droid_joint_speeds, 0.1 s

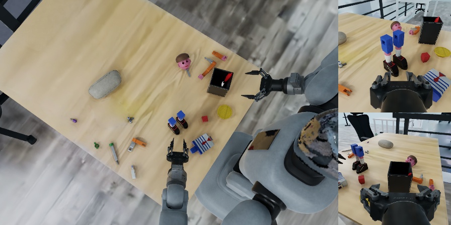R joints -45 -13 -79 136 34 34 37, 229 -260 130, 81 32 -49, 37 -93 0, 101. L joints 19 -11 71 -123 -50 1 0, 327 97 69, 41 -70 -59, -86 -50 0, 43. Camera 251 250 1356, 14 -18 -97, -82 -57 -1

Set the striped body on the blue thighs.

[0.06, 0.19, 0.05, -0.04, 0.14, -0.13, 0.11, 0.00, 0.00, 0.00, 0.00, 0.00, 0.00, 0.00, 0.00, 0.58]
